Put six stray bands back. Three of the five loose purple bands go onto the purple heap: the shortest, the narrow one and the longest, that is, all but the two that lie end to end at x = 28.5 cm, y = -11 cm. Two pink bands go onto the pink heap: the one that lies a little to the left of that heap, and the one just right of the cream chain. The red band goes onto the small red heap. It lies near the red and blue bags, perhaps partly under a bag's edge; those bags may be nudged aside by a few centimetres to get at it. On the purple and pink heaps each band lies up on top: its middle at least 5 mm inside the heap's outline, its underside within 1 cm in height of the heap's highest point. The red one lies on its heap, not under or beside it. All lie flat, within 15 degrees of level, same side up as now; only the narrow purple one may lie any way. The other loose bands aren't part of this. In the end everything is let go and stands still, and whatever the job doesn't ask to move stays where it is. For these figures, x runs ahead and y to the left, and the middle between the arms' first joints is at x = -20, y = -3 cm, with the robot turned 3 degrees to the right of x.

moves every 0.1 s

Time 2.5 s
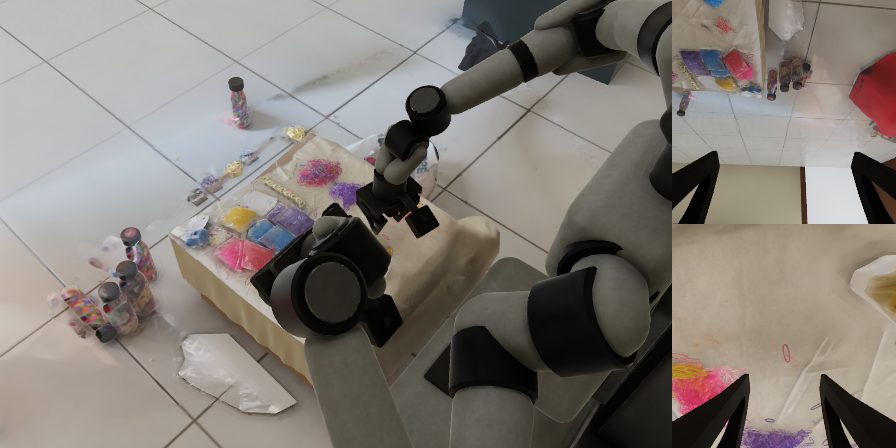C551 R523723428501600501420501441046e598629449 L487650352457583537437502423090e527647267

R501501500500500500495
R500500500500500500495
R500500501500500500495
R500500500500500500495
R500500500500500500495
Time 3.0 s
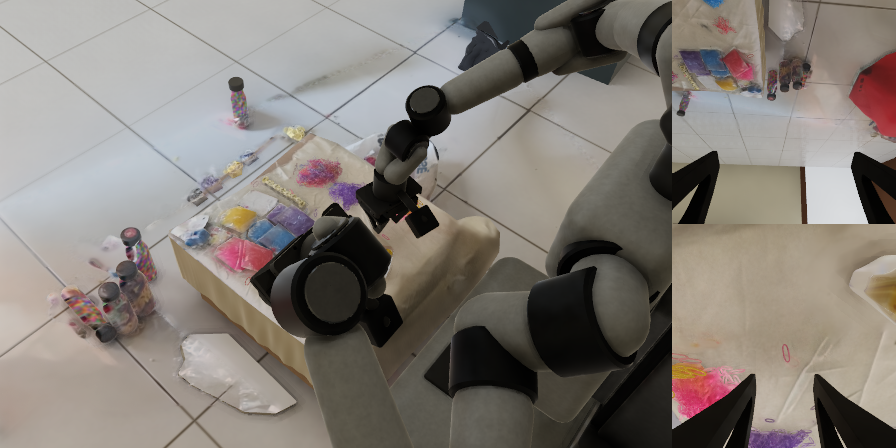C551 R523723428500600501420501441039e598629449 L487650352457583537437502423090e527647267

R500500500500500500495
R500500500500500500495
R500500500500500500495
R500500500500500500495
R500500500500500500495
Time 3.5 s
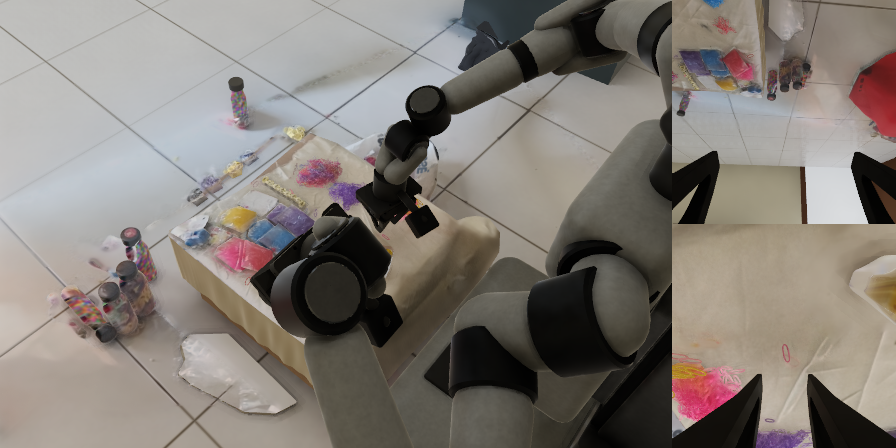C551 R523723428500600501420501441029e598629449 L487650352457583537437502423090e527647267

R500500500500500500495
R500500500500500500495
R500500500500500500495
hold
hold
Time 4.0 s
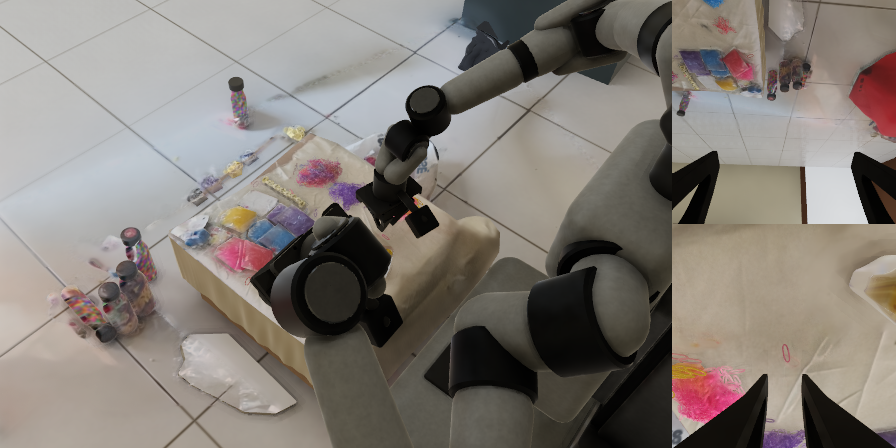C551 R523723428500600501420501441022e598629449 L487650352457583537437502423090e527647267

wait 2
R500503499
R501507499
R501511497
R501513497
R502513497
R501510498
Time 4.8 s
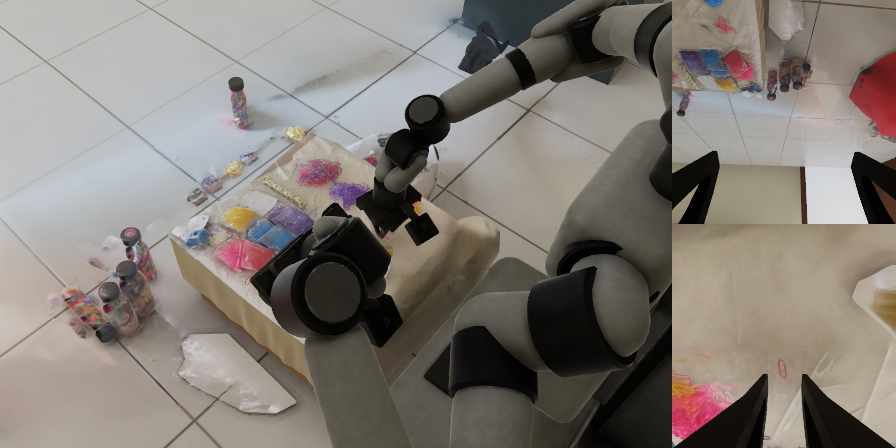C551 R523727427500600500420500440022e598632449 L487650352457583537437502423090e527647267

R501508499
R500506500
R501505500
R501505500
R501505500
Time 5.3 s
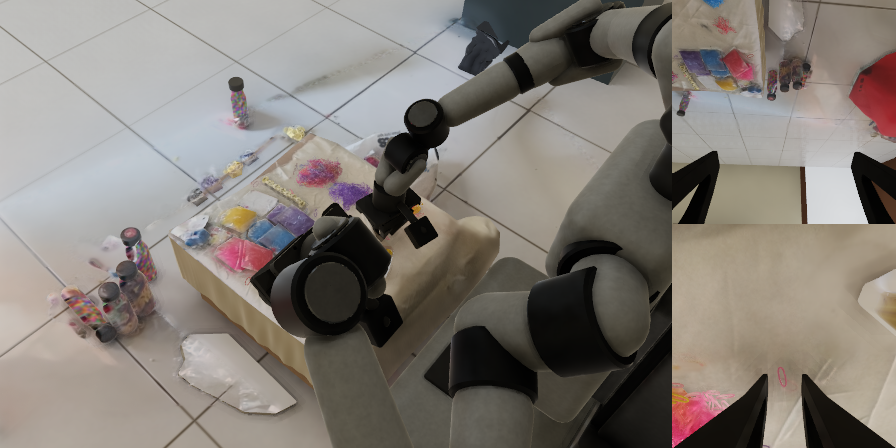C551 R523729427500600500420500440022e597633448 L487650352457583537437502423090e527647267

R502505499
R502505498
R502505499
R501504499
R501504499
R501504499
R501504499
R501504499
R501504499
R501504499
R501504499
R501504500
R501504499
R501504499
R501504499
R501504499
R501502500
R501501499
R501501499500500500495
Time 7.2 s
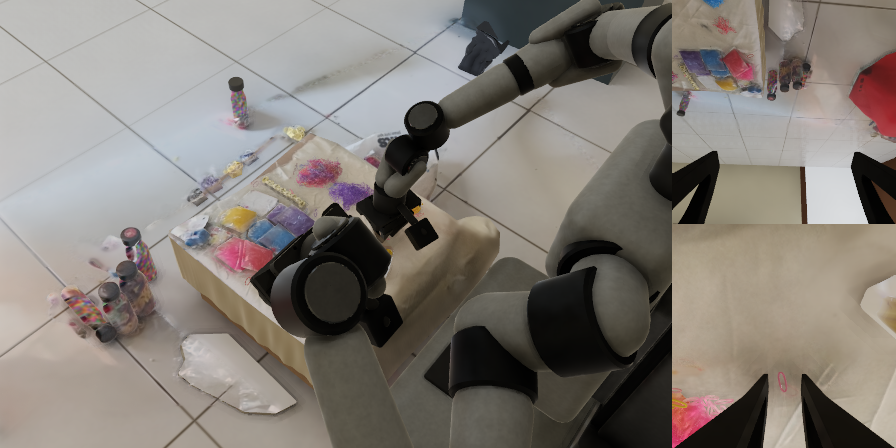C551 R523730427500600500420500440021e597633448 L487650352457583537437502423090e527647267

R501501499500500500495
R501502500500501499495
R502502501500501499495
R501501500500500499495
R502501500500500499495
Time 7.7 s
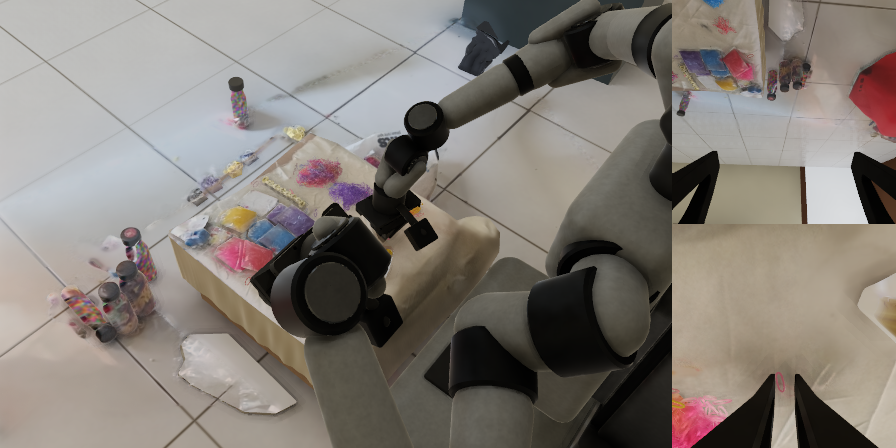C551 R522730427500600500420500440012e597633448 L487650352457583537437502423090e527647267

R502501500500500500495
R502501501500500500495
R502501500500500499495
R502501500500500499495
R502501501
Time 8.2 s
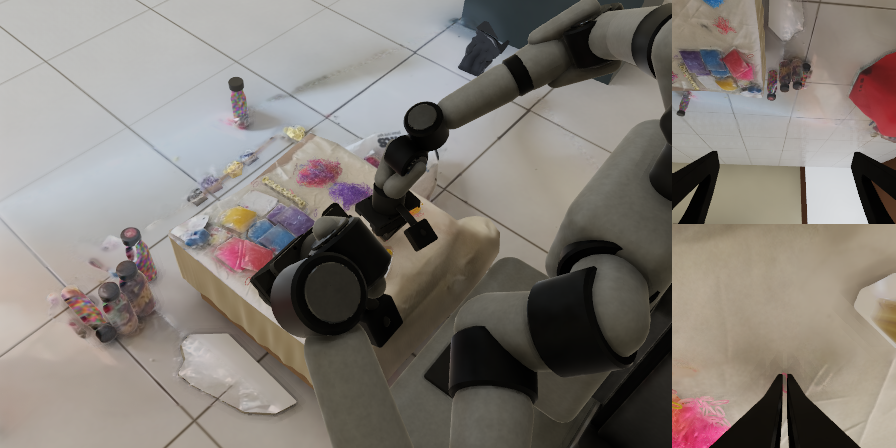C551 R522730426499600500420499440002e597633448 L487650352457583537437502423090e527647267

R502501501
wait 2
R501494501501500500508
R501487501
R503475508
R500465514
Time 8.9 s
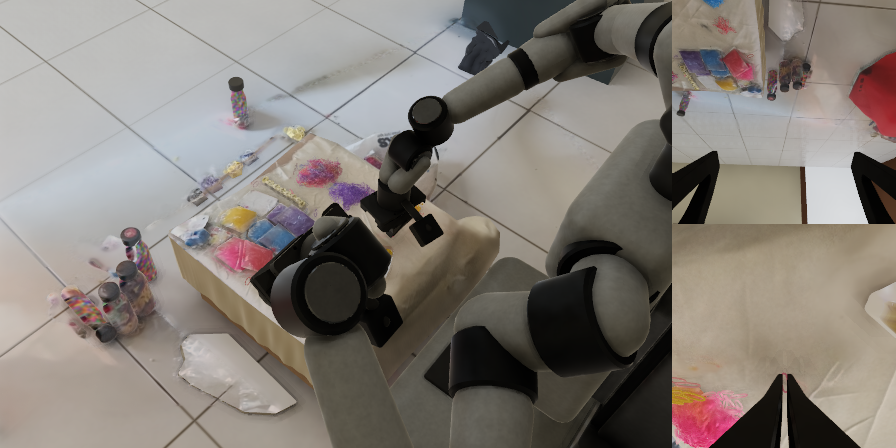C551 R525726428502600501420502440003e599630449 L487650352457583537437502423090e527647267

R507473535
R512485549
R513496547
R509500536
R500502518
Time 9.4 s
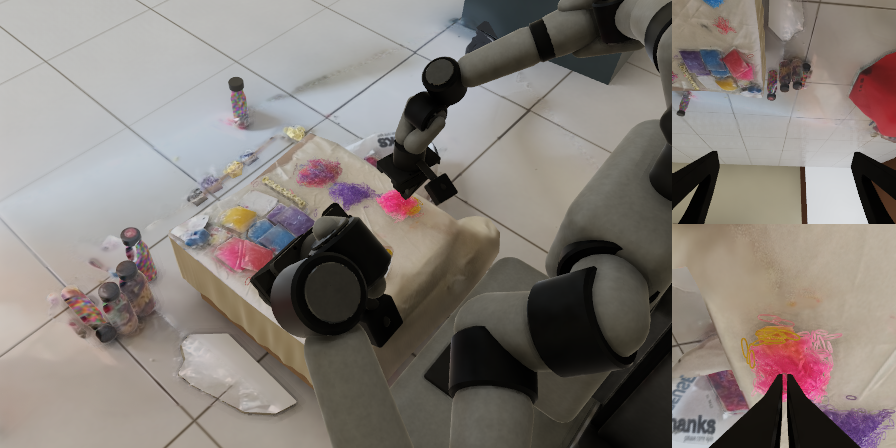C551 R533723447502600502419503441003e605624450 L487650352457583537437502423090e527647267

R496505507
R495505500
R493503499
R490498497499499503500
R490496498499499503500
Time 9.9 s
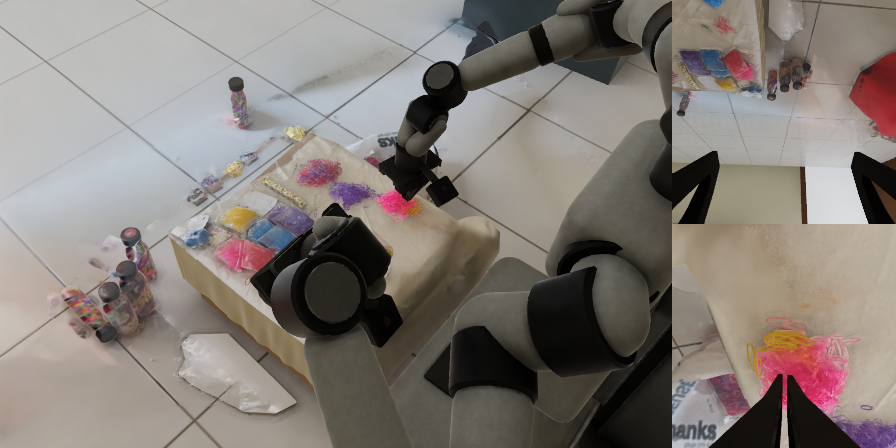C551 R534726448503600501419503441003e605626450 L487650352457583537437502423090e527647267

R490495499499499503500
R491495499
R491495498499499503500
R491495497499499503500
R493496498
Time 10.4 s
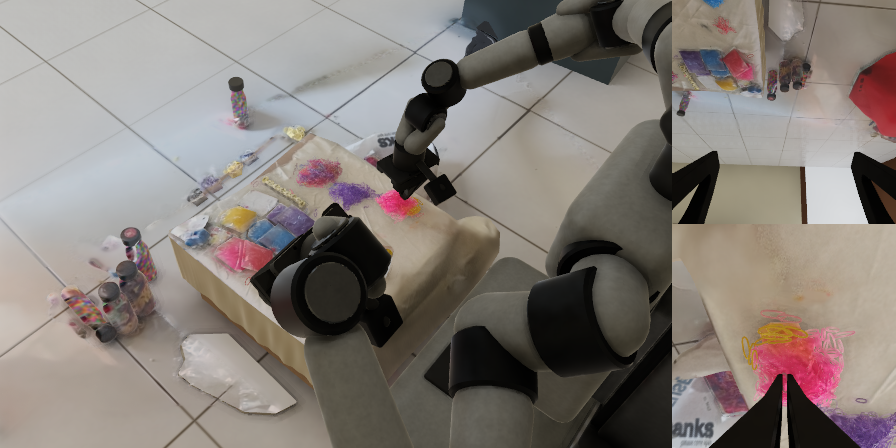C551 R532725448501600501419501441003e605626450 L487650352457583537437502423090e527647267

R496498499
R498498499
hold
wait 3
R497500502
R494500503
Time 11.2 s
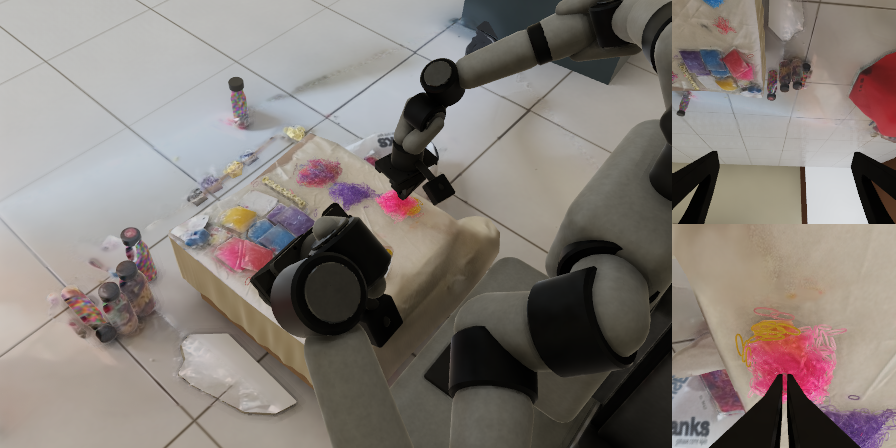C551 R531725448500600501420500440003e604626450 L487650352457583537437502423090e527647267

R494500502
hold
R501501500500500499514
R501501501500501499509
R501501501500501499505
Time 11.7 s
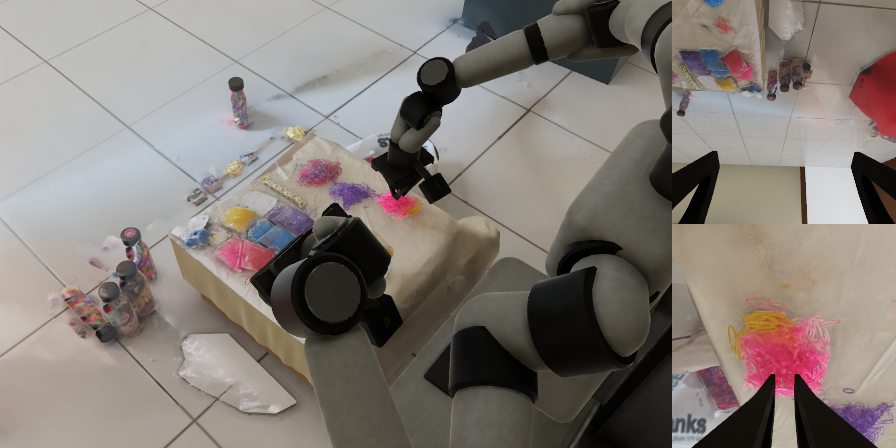C551 R530724448500600501420500440012e603626450 L487650352457583537437502423090e527647267

hold
hold
hold
R499495500
R498490499
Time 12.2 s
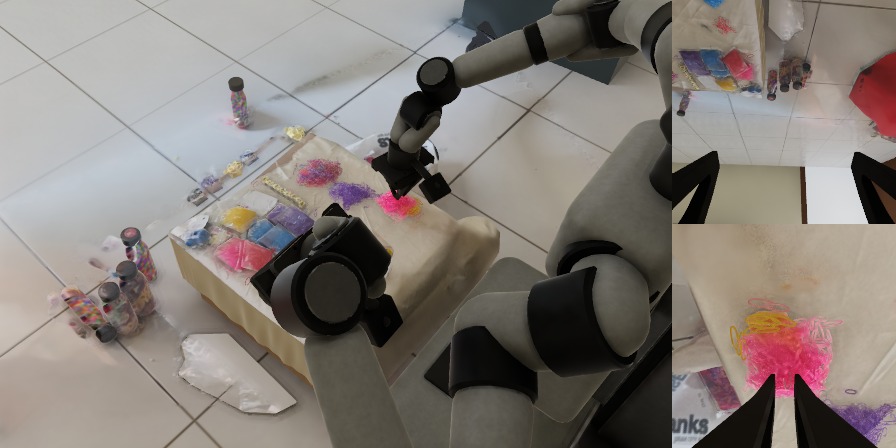C551 R530724449501600501420501441012e603626450 L487650352457583537437502423090e527647267

R485488498500501500500
R473487497500502501500
R462495493500502501513
R460503492500501500513
R471512493500502500509
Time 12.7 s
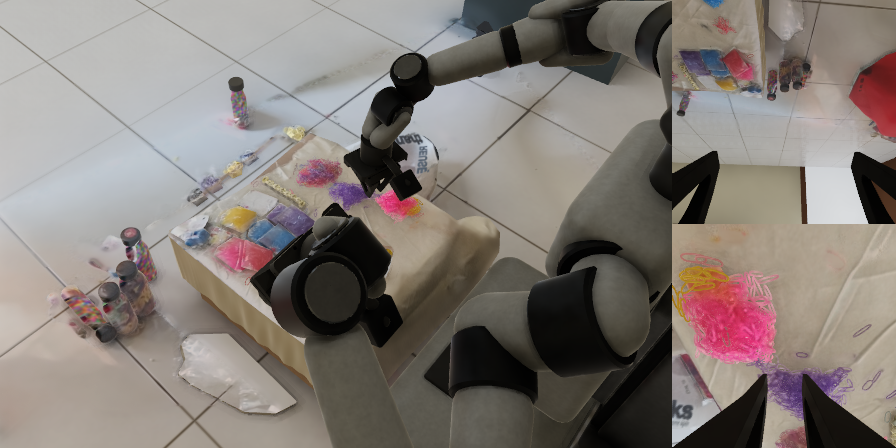C551 R516722447500600501418501443024e594630449 L487650352457583537437502423090e527647267

R485519492
R497519497500501500500
R500514501
R498507502
R497504501
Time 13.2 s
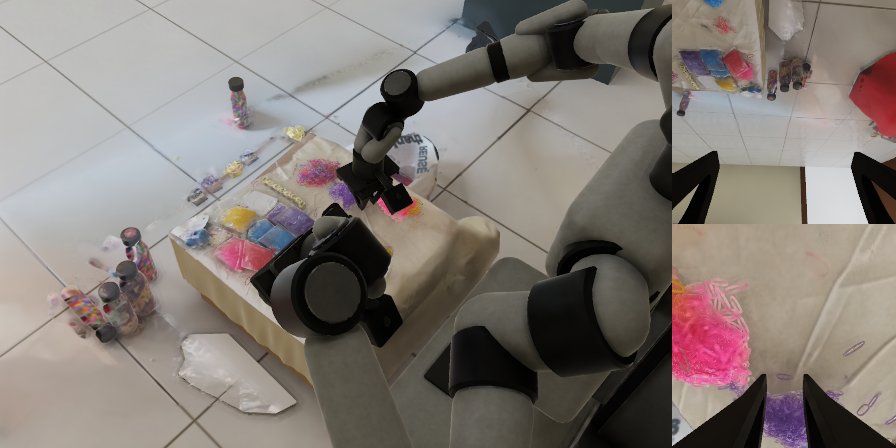C551 R514728445501600500417501444024e590634447 L487650352457583537437502423090e527647267

R498502501
R499501501
R498501501
hold
hold
hold
